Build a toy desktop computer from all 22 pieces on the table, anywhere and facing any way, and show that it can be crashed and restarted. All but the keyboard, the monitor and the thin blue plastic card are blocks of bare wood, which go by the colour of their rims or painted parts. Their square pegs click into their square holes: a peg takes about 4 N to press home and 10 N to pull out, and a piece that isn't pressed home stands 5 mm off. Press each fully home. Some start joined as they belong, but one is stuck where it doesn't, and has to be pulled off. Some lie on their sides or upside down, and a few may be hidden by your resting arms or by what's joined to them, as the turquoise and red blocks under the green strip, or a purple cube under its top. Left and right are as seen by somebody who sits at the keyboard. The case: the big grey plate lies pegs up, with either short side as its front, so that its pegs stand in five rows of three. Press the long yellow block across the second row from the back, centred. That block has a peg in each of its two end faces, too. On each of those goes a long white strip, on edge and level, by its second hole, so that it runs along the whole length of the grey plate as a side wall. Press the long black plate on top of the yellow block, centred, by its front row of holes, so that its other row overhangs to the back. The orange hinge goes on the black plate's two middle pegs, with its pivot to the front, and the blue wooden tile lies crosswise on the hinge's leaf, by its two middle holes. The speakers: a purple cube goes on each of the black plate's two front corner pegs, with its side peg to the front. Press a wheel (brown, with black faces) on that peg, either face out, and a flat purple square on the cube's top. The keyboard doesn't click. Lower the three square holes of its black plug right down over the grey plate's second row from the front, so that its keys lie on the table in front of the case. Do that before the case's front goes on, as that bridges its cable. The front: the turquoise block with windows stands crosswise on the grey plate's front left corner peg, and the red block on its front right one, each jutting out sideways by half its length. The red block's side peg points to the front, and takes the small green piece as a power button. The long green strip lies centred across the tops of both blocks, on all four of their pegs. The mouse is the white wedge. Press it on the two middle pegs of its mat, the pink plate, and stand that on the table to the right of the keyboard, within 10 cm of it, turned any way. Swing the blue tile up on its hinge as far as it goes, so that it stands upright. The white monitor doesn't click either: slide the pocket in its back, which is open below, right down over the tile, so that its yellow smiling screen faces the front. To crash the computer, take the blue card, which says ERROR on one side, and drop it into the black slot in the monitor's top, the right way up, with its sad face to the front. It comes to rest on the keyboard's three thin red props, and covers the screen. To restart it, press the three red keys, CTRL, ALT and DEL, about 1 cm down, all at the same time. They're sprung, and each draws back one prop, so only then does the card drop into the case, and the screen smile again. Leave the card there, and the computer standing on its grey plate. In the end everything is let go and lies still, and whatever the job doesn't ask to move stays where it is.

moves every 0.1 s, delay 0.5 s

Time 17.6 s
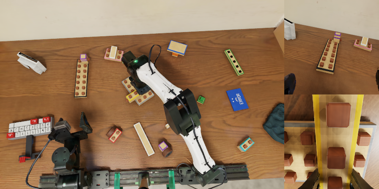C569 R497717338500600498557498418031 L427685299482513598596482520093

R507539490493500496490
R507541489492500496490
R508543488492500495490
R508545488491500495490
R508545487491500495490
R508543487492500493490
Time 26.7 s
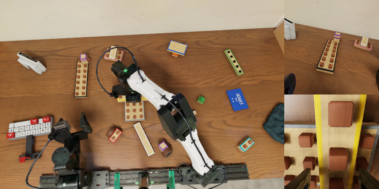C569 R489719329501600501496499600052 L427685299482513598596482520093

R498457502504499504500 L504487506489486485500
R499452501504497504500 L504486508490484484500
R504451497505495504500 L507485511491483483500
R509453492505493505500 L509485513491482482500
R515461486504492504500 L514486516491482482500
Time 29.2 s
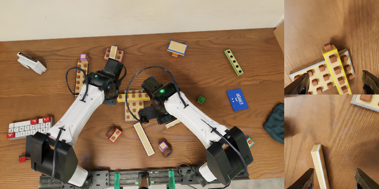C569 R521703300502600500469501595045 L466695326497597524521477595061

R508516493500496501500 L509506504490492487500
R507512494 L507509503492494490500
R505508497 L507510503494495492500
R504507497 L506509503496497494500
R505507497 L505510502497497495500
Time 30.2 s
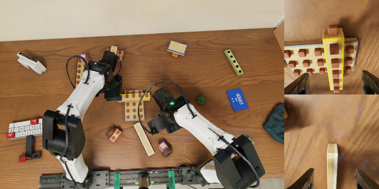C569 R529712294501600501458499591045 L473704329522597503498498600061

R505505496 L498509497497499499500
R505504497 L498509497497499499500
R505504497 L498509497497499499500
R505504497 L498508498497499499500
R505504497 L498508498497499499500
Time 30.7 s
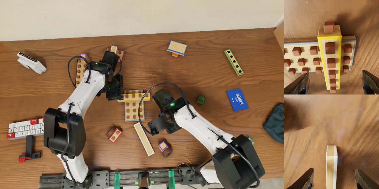C569 R529714294500600502458498591045 L475706330525597503496498600061

R505504497 L498508498497499499500
R503504497 L498508498497499499500
R501502498 L498508498497499499500
R500501498 L498508498497499499500
L498507498
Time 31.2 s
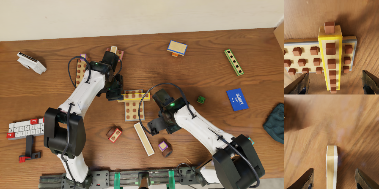C569 R529714294500600502458498591045 L475706330525597502496499600061

L499505499
L500502499
hold
hold
hold
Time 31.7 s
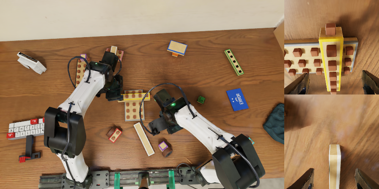C569 R530715294501600501459499591045 L474707329526597501495500600061

hold
R499510500 L503508500
R499519500 L505515500
R500517498 L504513498
R501516497 L505514496
R500514500 L507512498
R500515499 L507513498
R501512498499500500500 L506510497
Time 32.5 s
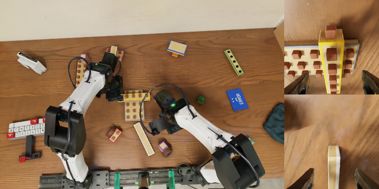C569 R530717294500600502459498591045 L474709330527596501495500600061

R500507498 L507509496
R500503499 L508508497
L508509496
L509509496
L508509496
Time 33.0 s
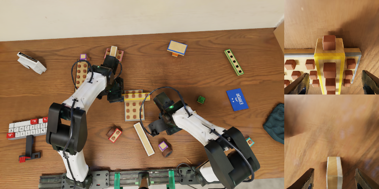C569 R530723294500600502459499591045 L474715330527596501493501600061

L508507496
L507505496
L506502497
L506501497
L506501497
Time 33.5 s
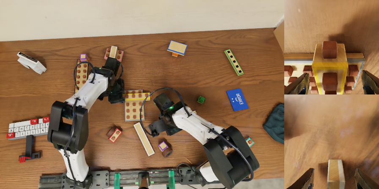C569 R530724294500600501459499591045 L475718330527596501493501600061

R500500500500499500460 L506501497500501501460
R500500500500499500460 L506501497500501501460
R500500500500500500478 L506501497500502501461
R500500500500500500484 L505501498500502501468
R500500500500500500484 L505501498500502501469
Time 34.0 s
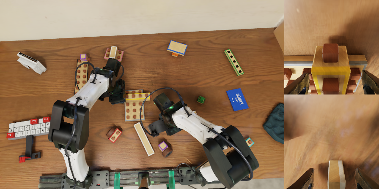C569 R530725294500600501459499591045 L476719330527596501493501600061

R500500500500500500484 L505501498500502501469
L505501498
L505501498
L505501498
L505501498
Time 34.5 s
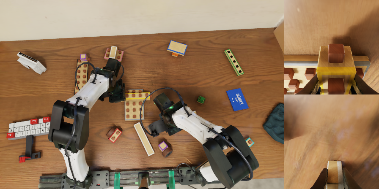C569 R530725294500600501459499591016 L476719330527596501493501600032

L505501498
L505501498
L505501498
L505501498
R499485502501500501490 L501505496499501502490
R497470504503500502490 L496510495497500503490
R495468508504500503490 L495511494497500503490
R491469515508508504490 L493516491495500504490
R493475512506515503490 L491522488494500506490
R496479510504522501490 L489527485492500507490
R495478514505526502490 L487532482491499508490
R494478519506528502490 L484537479489499510490
R495480520505529501490 L482541476488499511490
R496482523505529501490 L482541477488500511490
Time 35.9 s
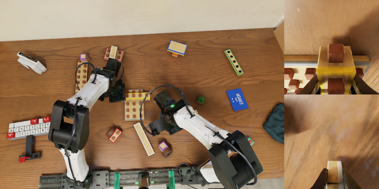C569 R530719294500600501461499592016 L476719330527596501493501600032

R496485525504529500490 L482540478488500511490
R497488527503529499490 L483540478489499511490
R497488529502529499490 L483540479489499511490
R497488533503529499490 L483540478489499511490
R497489534503529499490 L483539478488499511490
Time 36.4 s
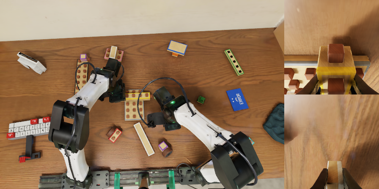C569 R528714297499600503489497599016 L476719330527596501493501600032

R496490536503529499490 L482540478488499511490
R497491536503529499490 L483540479489499511490
R497491537504529499490 L483540479489499511490
R497491537503529499490 L483539478489499511490
R497495536502529498490 L483539478489499511490
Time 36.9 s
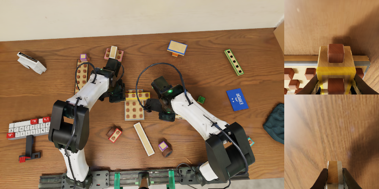C569 R526711307499600503523497597016 L476719330527596501493501600032

R498499534502530497490 L482540478488499511490
R498501531501530497490 L482540478488499511490
R499502529501529497490 L483540478489499511490
R498500529502529497490 L483539479489499511490
R498498528503529497490 L482540478488499511490
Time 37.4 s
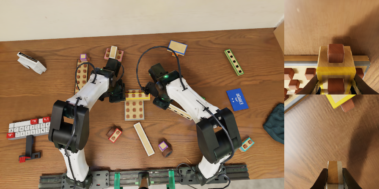C569 R523710320501600503554497584016 L476719330527596501493501600032

R497497526504530497490 L483540478488499511490
R498497524504530498490 L483539479489499511490
R498498520504530498490 L483540479489499511490
R498499517503530497490 L483540479489499511490
R498500513503529497490 L483540478489499511490
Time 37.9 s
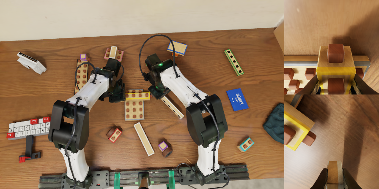C569 R520713330504600500579497561016 L476719330527596501493501600032

R497501511503529497490 L483539478489499511490
R495503508503522497490 L482540478488499511490
R493504507503515497490 L482540478488499511490
R493504506503510498490 L483539478489499511490
R492503505503506498490 L483539479489499511490
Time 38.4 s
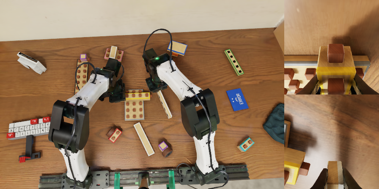C569 R518715337505600499595496530016 L476719330527596501494501600032

R490502506504504498490 L483539478489499511490
R490502505504503498490 L483540478489499511490
R490503505503502498490 L483540478488499511490
R492503504503502498490 L482540478488499511490
R494501505503501498490 L483539478489499511490
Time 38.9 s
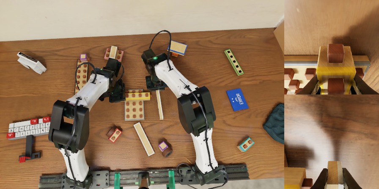C569 R517719338506600497600494508016 L476719330527596501494501600032

R496498505503501498490 L483540479489499511490
R497497504503501498490 L483539478489499511490
R496497504503500498490 L483540478488499511490
R497497504503500498490 L482540478488499511490
R497497504503500498490 L483540478489499511490
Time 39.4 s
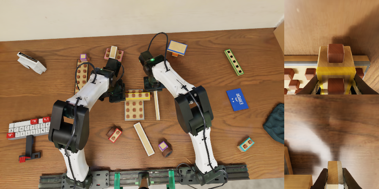C569 R515721338506600498600494505016 L476719330527596501494501600032

R497497504503500498490 L483540479489499511490
R497497503502500498490 L482540478488499511490
R497497503503500498490 L483540478488499511490
R497497504502500498490 L483539479489499511490
R497497503 L483540479489499511490
R498497503 L483539479489499511490
R498497503 L483539478489499511490
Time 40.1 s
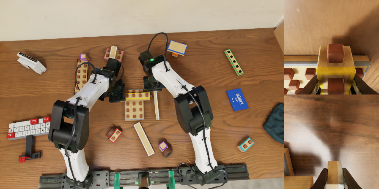C569 R514721339506600498600494504016 L476719330527596501494501600032

R498497503 L483539478489499511490
R498497503 L482539478488499511490
R498497503 L482540478488499511490
R498497503 L483539479489499511490
R498497503 L483540479489499511490
R498497503 L483539479489499511490
R498497503 L483539478489499511490
R498497503 L483539478489499511490
R499498502 L483540478488499511490
L482540478488499511490
L483539479489499511490
L483540479489499511490
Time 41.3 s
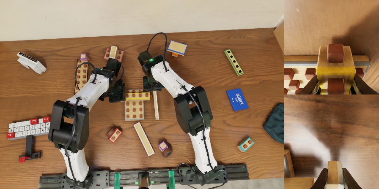C569 R514721339506600499600494504016 L476719330527596501494501600032

R500501500 L483539479489499511490
L483539478489499511490
R499501500 L483540478488499511490
R497501500500500501490 L483539478488499511490
R496500500500500502490 L483539479489499511490
R495500500500500503490 L483540479489499511490
R494500499500500504490 L483540479489499511490
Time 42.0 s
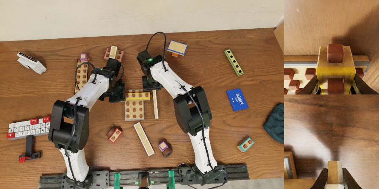C569 R513721340507600501600493504016 L476719330527596501494501600032

R493500499499500504490 L483539478489498511490
R492500499499500505490 L483540478488498511490
R492500499499500505490 L482540478488499511490
R491500499499500505490 L483539478488499511490
R500500500500500500490 L483539479489498511490
L483540479489498511490
L483539479489498511490
L482539478488498511490
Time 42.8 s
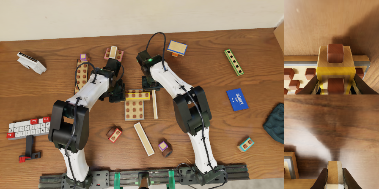C569 R512721340506600500600494504016 L476719330527596501494501600032

R504501503501500499490 L483540478488498511490
R509502506502500496490 L483539478489498511490
R508507502500500497490 L483539479489498511490
R504511498497500498490 L482540478488498511490
R501503497498500501490 L482540478488498511490
R498493497499500503490 L483539478488498511490
R496484501503500504490 L483539478489498511490
R495480505505500504490 L483539479489498511490
R494486505504500504490 L483540478488498511490
R494492504503500503490 L483540478488498511490
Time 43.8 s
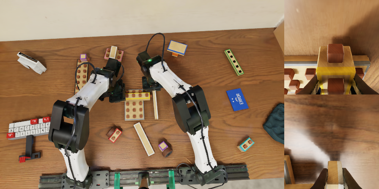C569 R513723340508600499600492504016 L476719330527596501494501600032

R493497500501500504490 L483539479489498511490
R492502496498500504490 L483539479489498511490
R491495494498500505490 L483540478488498511490
R490488494499500506490 L482540478488498511490
R489482499502500506490 L483539478488498511490
R487476503505500507490 L483539479489498511490
R487484503504500507490 L483539479489498511490
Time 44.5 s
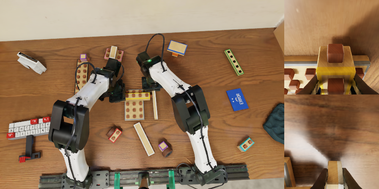C569 R513724340507600499600493504016 L476719330527596501494501600032

R486491502503500506490 L483539479488498511490
R485497498500500506490 L482540478488498511490
R484502493497500507490 L483540479489498511490
R482494492497500508490 L483540479489498511490
R480486491498500510490 L483539478488498511490
R478479496501500511490 L482540478488498511490
R476473501504499512490 L483539479489498511490
R473480497500500515490 L489535480489499508490
R471488494495501517490 L494532481490500506490
R467487493495501519490 L499528482491500503490
R464486493496501519490 L504525481491501501490
R461487493497500518490 L508522481491502499490
R459486492497499518490 L511519482492502498490
R458486492497499519490 L514517483492503497490
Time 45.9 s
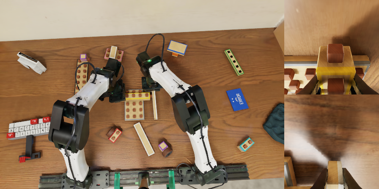C569 R513723340507600499600493504016 L476719330527596501494501600032

R458486492497499519490 L514517483492503497490
R456485491497499520490 L516515483493503496490
R455485491497499520490 L518513483493503495490
R454485491497499520490 L520511483493504494490
R452484490497499521490 L523509484493504493490
R451484490496499521490 L524508484494505492490
R451484490496499521490 L524508484494504492490
R451484490497499521490 L524508484494504492490
R451484490497499521490 L524508484494504492490
R451484490497499521490 L524508484494504492490
R451484490497499521490 L524508484494504492490
R451484490497499521490 L524508484494504492490
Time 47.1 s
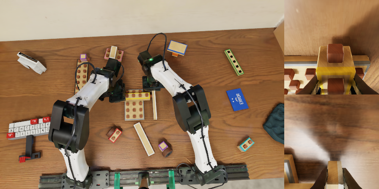C569 R513723340504600497600496503016 L476719330527596501495501600032

R451484490497499521490 L524508484493504492490
R451484490497499521490 L524508484493504492490
R466483494499499516490 L524508484494504492490
R480482498501500510490 L524508484494504492490
R493482501503500504490 L524508484494504492490
R507481505505500499490 L524508484494504492490
R505486506505500499490 L524508484493504492490
R501491506504500500490 L524508484493504492490
R499496501501500501490 L523508484494504492490
R497501498499500502490 L522508484494504492490
R495495497499500503490 L522508484494504493490
R493489496499500504490 L522508484493504493490
R491483500502500505490 L522508484494504493490
R490478504505500506490 L522508484494504492490
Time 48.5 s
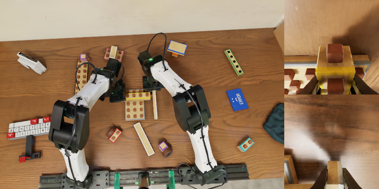C569 R513723340505600497600495503016 L476719330527596501495501600031

R489485505505500506490 L522508484494504493490
R488491504504500505490 L522508484494504493490
R487496500501500505490 L522508484494504493490
R486502496498500506490 L522508484494505493490
R484495495498500507490 L521508484494505493490
R482488494499500509490 L522508484494505493490
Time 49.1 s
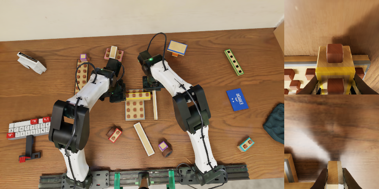C569 R513723340505600497600495502016 L476719330527596501495501600031

R480481497501500510490 L522508484493504493490
R478475500504499511490 L522508484494504493490
R477482501503499510490 L522508484494504492490
R477489501503499510490 L521508484494505493490
R475495497500499510490 L522508484494505493490
R474502492497500510490 L522508484494504492490
R472494491497500512490 L522508484494504493490
R471487490497500513490 L522508484493504493490
R470486490498499513490 L522508484494505493490
R467486492498499515490 L522507484494505492490
R464486494498499517490 L522507484494505492490
R461485493497499518490 L523507485494505492490
R458485492497499519490 L523506485494505492490
R455484492497499520490 L524506485494505492490
R452483491497499521490 L524506485494505491490
R452483491497499521490 L524506485494505491490
R449482490497499522490 L524505485494505491490
R446482489496498523490 L525505486494505491490
R446482489496498524490 L525505486494505491490
R446482489496499524490 L525505486494505491490
R446482489496499523490 L525505486494505491490
R446481489496499523490 L525505486494505491490
R446482489497499523490 L525505486494505491490
R446482489497498523490 L525505486495505491490
R446482489496499523490 L525505486494505491490
R446482489496499523490 L525505486494505491490
R446482489497499523490 L525505486494505491490
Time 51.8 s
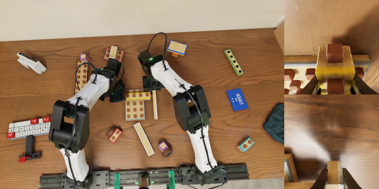C569 R513723340505600497600495502016 L476719330527596501495501600031

R455479493499498519490 L525505486494505491490
R463477496500498515490 L525505486494505491490
R472479499501498511490 L525505486494505491490
R479482501502498508490 L525505486494505491490
R480485501502498508490 L525505486495505491490
R486488501502498505490 L525505486495505491490
R490489502502498503490 L525505486494505491490
R493491502503498502490 L525505486494505491490
R496493502502498501490 L525505486495505491490
R498494501502498500490 L525505486495505491490
R497494501 L524505486494505491490
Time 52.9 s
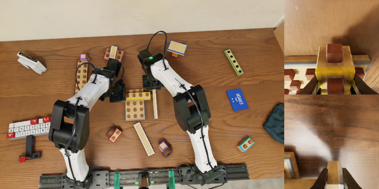C569 R513721340505600497600495503016 L476719330527596501495501600031

R496494501 L524505486494505491490
R496497500 L524505486494505492490
R497500499500498501490 L524505486494505492490
R497502497499498501490 L524505486495505492490
R497502497 L524505486495505492490
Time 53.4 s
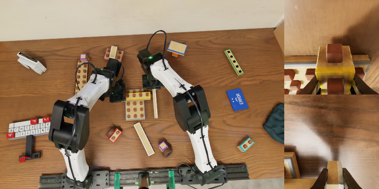C569 R513720341506600498600494503016 L476719330528596501495501600031

R497502497 L523505486494505492490
R497502497 L523505486494505492490
R497502497 L524505486495505492490
R497502497 L524505486495505492490
R498502497 L523505486494505492490
R498502497 L523505486494505492490
R499502497 L523505486495505492490
R499502497 L523505486495505492490
R499502497 L523505486494505492490
R499502497 L523505486494505492490
R499502497 L523505486495505492490
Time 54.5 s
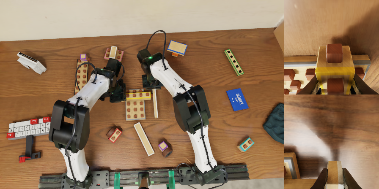C569 R513720341507600498600493504016 L477719330528596501495501600031

R499502497 L523505486495505492490
R499502497 L523505486495505492490
R499502497 L523505486494505492490
R500501497 L523505486494505492490
R501501497 L523505486495504492490
R501501497 L523505486495504492490
R501501497 L523505486494504492490
R501501497 L523505486494505492490
R501501497 L523505486495505492490
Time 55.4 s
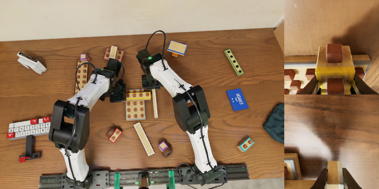C569 R513721341506600499600494505016 L477719330528596501495501600031

R501501497 L523505486495505492490
R501501498 L523505486494504492490
L523505486494504492490
L523505486494504492490
R494500498498501505490 L523505486494505492490
R489500497496501510490 L524505486495505491490
R485499496496501511490 L524505486495505491490
R481498495497501511490 L524505486494504491490
R477497494497500511490 L524505486494504491490
R472495492497500512490 L525505486494504491490
R469495491496500513490 L525505486495504491490
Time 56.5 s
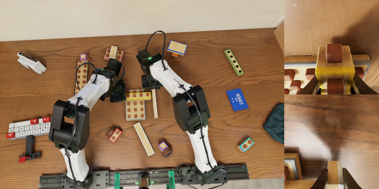C569 R512721341505600498600495505016 L477719330528596501496501600031

R466494490496500514490 L526504486495505491490
R464493490496500515490 L526505486494505491490
R461493489496500516490 L526505486495505491490
R458492488495500517490 L526504486495505491490
R455491487495500518490 L526504486495505491490
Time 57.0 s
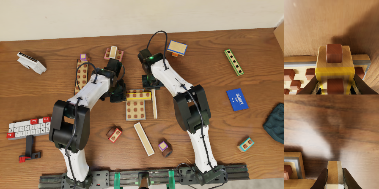C569 R512721341502600497600498505016 L477719330528596501496501600031

R454491487495500519490 L527504486495505491490
R455491487495500519490 L527504486495505491490
R455491487495500519490 L527504486495505491490
R455491487495500519490 L527504486495505491490
R455491487495499519490 L527504486495505491490
R455491487495499519490 L527504486495505491490
R455491487495500519490 L527504486495505491490
R455491487495500519490 L527504486495505491490
R455491487495500519490 L527504486495505491490
R451491486495499517490 L527504486495505491490
R448492486494498515490 L528504485495506490490
R448491487495497518490 L528504485495506490490
R447490489496496523490 L528504485495505490490
R449490487495499524490 L528504485495505490490
R450490487494503524490 L528504485495505490490
R450490486494504520490 L528504485495506490490
R450491486495504516490 L528504485495506490490
R442488484494503519490 L528504485495505490490
R436486482494502522490 L528504485495505490490
R431485481493500525490 L528504485495505490490
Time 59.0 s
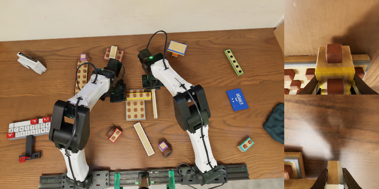C569 R512721340502600496600498505016 L477719330528596501496501600031

R432485481493500525490 L528504485495506490490
R432485481493500525490 L528504485495506490490
R432485481493500525490 L528504485495505490490
R432485481493500525490 L528504485495505490490
R431485481493500525490 L528504485495505490490
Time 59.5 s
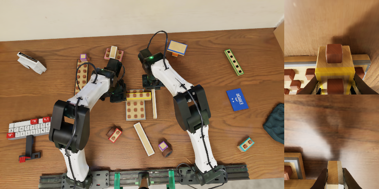C569 R512721340502600496600498503016 L477719330528596501496501600031

R432485481493500525490 L528504485495506490490
R432485481493499525490 L528504485495506490490
R431485481493499525490 L528504485495506490490
R431485481493499525490 L528504485495505490490
R432485481493500525490 L528504485495505490490
R432485481493500525490 L528504485494505490490
R432485481493499525490 L528504485495506490490
R432485481493499525490 L528504485495506490490
R432485481493499525490 L528504485495505490490
R431485481493499525490 L528504485495505490490
R500500500500500500490 L500500500500500500490
hold
R496500499 L502499499
R496500499
R489499497499499503490 L503500498
R483498496497499506490 L505501497499501498490
R479497495497499507490 L507502496499502498490
R474497496497499509490 L508502495498502497490
R469496494497498511490 L510503494498502497490
R465494493497498513490 L512504493497502496490
R460493492496498515490 L513504492497503496490
R456492490496498516490 L515505490496503495490
R451492489496497516490 L516506489496504495490
R446491487495495516490 L518507488495504494490
R446490488495495520490 L518507488495504494490
R446490488496495524490 L518506488495504494490
R448490487495499524490 L518507488495504494490
R450490486494503524490 L518506488495504494490
R450490486494504520490 L518506488495504494490
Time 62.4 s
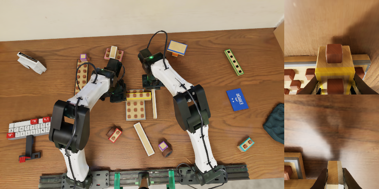C569 R512721340502600496600498503016 L477719330528596501496501600031

R450491486494504516490 L518506488495504494490
R442489484494503519490 L518507488495504494490
R436487483494501522490 L518506488495504494490
R431485481493500525490 L518507488495504494490
R431485481493500525490 L518507488495504494490
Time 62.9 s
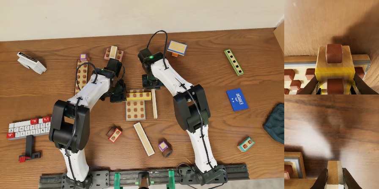C569 R512721340501600495600499505016 L477719330528596501496501600031

R432485481493500525490 L518507488495504494490
R432485481493500525490 L518506488495504494490
R432485481493500525490 L518507488495504494490
R432485481493499525490 L518507488495504494490
R432485481493500525490 L518507488495504494490
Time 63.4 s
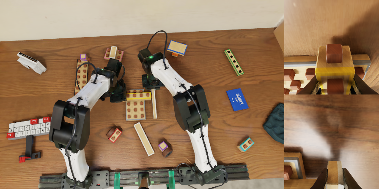C569 R512721340502600495600498503016 L477719330528596501496500600031

R432485481493500525490 L518507488495504494490
R432485481493500525490 L518507488495504494490
R432485481493500525490 L518506488495504494490
R432485481493499525490 L518507488495504494490
R432485481493499525490 L518507488495504494490
R432485481493500525490 L518507488495504494490
R432485481493500525490 L518507488495504494490
R500500500500500500490 L500500500500500500490
hold
R497499499
R497499499
R490498497499499504490 L504501498499501499490
R483498496497499506490 L507501497499502498490
R478497495497499508490 L509502496498502497490
R473496495497499510490 L512502494498502496490
R469495494497499512490 L515503493497503495490
R465494493497499513490 L517503491497504494490
R460493492496499515490 L520503490496504493490
R456492490496499517490 L522504489496505492490
R451491489495497516490 L525504487495505491490
R447490486495496516490 L528504486495506490490
R447490488496495520490 L527504486495506490490
R447489488496495524490 L527504486495506490490
R449489487495499524490 L527505486495506490490
R450489487494503524490 L527504486495506490490
R450490486494504520490 L527504486495506491490
R450490486494504515490 L527504486495506490490
R443488484494503519490 L527504486495505490490
R436486483494502523490 L527505486495506490490
